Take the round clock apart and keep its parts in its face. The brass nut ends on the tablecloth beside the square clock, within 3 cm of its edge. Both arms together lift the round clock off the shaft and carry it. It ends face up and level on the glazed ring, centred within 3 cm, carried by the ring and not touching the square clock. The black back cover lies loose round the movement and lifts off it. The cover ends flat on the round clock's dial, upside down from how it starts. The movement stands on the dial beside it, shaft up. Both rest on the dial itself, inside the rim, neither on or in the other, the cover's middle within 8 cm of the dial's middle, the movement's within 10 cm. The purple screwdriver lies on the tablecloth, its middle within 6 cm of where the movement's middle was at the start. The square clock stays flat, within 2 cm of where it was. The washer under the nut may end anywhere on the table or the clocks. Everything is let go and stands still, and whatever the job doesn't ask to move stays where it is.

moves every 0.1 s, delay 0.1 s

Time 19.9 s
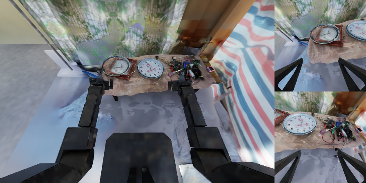C559 R573630351509554583599484499099e579606235 L440628352493552585599514499099e432607235

B520505500
B521504500
B521504500
B521504500
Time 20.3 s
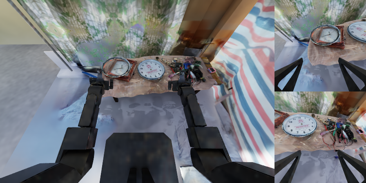C560 R573633353509554583599484499099e579609236 L440631353493552585599514499099e432610236

B520505500
B520505500
B520505500
B520505500
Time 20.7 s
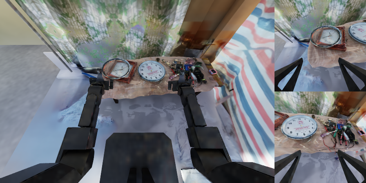C560 R573629349509554583599484499099e580605232 L441626349493552585599514500099e432605232

B520505500
B520505500
B520505500
B520505500
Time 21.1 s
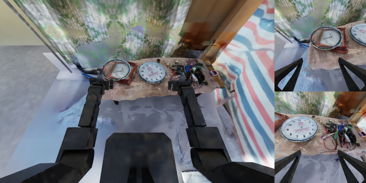C559 R574631349509554583599484500099e580607233 L441629350493552585599514500099e433608232

B520505500
B520505500
B520504500
B520504500
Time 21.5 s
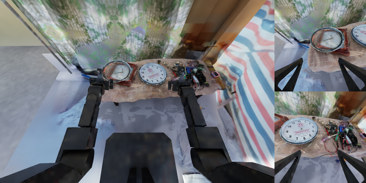C559 R574631347509554583599484499099e580606230 L441628348493552585599514499099e433607230

B520504500
B520505500
B520505499
B520505500
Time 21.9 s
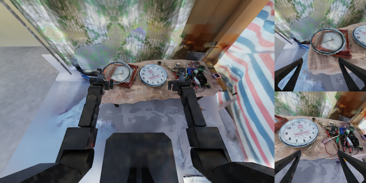C559 R574626351509554583599484500099e581602234 L441623351493552585599514500099e434602233

B521505500
B521505500
B521505500
B520505500
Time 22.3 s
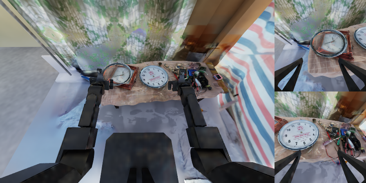C560 R573631349510554583599484499099e578607232 L440628351494552585599514499099e431607233

B520505500
B520505500
B520505500
B520505500
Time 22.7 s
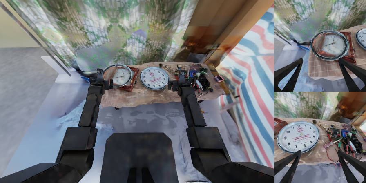C560 R574632348510554583599484499099e579608232 L441630350493552585599514499099e432609232

B520504500
B520504500
B520504500
B520505500
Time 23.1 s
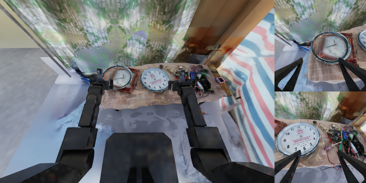C559 R573630354509554583599484499099e579606237 L440627355493552585599514499099e432606238

B520505500
B520505500
B520505500
B520505500
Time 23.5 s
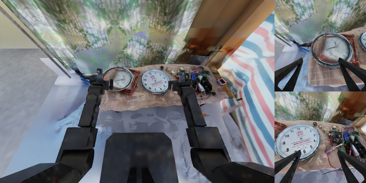C560 R574627348509554583599484500099e581603232 L441625348492552585599514500099e434604231

B520505500
B520505500
B520505500
B520505500
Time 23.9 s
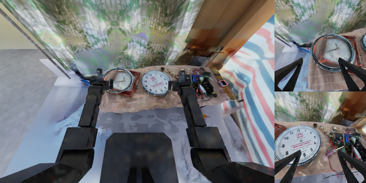C560 R576632348509554583599484500099e582608232 L443629349493552585599514500099e435608231

B520505500
B521505500
B521504500
B521504500
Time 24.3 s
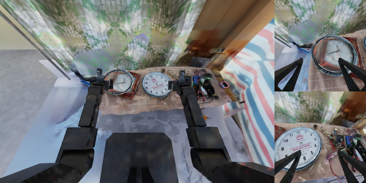C559 R575629352509554583599484500099e582604236 L442626352492552585599514500099e435605234

B520504500
B520505500
B520505500
B520505500
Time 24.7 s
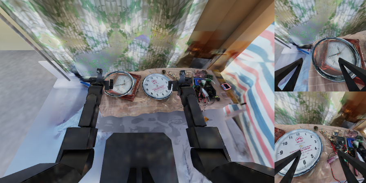C560 R577631351509554583599484500099e584607234 L444628351492552585599514500099e437607233

B520505500
B520505500
B520505500
B520505500
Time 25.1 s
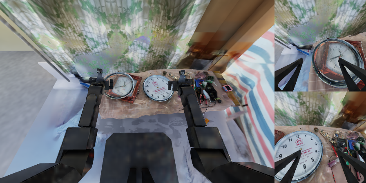C559 R573628355509554583599484499099e579603239 L440625356493552585599514500099e432604239

B520505500
B520505500
B520505500
B520505500
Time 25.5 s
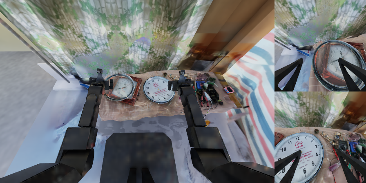C559 R575629351509554583599484500099e582605235 L442627351492552585599514500099e434606234

B520505500
B520504500
B520504500
B520504500
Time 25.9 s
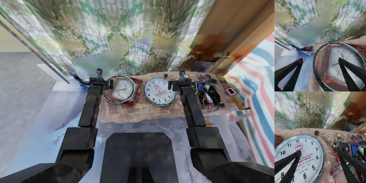C559 R574630347510554583599484499099e580606231 L441627349493552585599514499099e432606231

B520505500
B520505500
B520505500
B521505500
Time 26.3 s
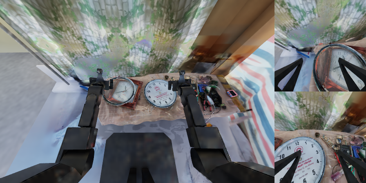C560 R573630352509554583599484500099e579606235 L440628352493552585599514500099e432607235

B521505500
B521505500
B520505500
B520505500
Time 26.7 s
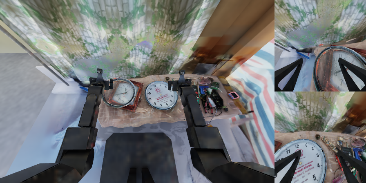C560 R574632352509554583599484500099e581608235 L441630352492552585599514500099e433609234

B520505500
B520505500
B520505500
B520504500
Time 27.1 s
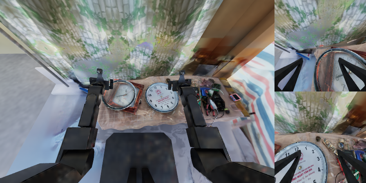C559 R574628351509554583599484500099e581603234 L441625351493552585599514500099e434604233

B520504500
B515503500
B511503500
B506502500
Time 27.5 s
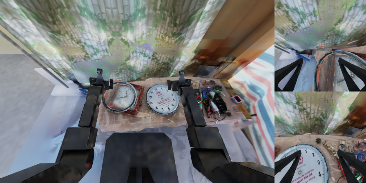C559 R571632352509554583599484500099e578608235 L438630353493552585599514500099e430609235

hold
hold
hold
R496506496494505503494 L502505493496499499500
R491512492489510507494 L503511485491497497500
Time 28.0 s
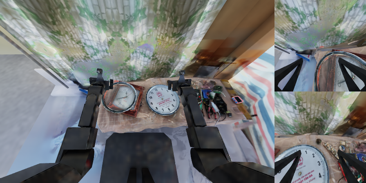C560 R577633352510556582599484498098e582608236 L444630353493553584599514500099e436609235

R483512493488511509489 L506514480489497496500
R482512493488511509493 L508514480490497495500
R488508496489512508489 L508512481490497495500
R489507498489513508494 L506512480490496495500
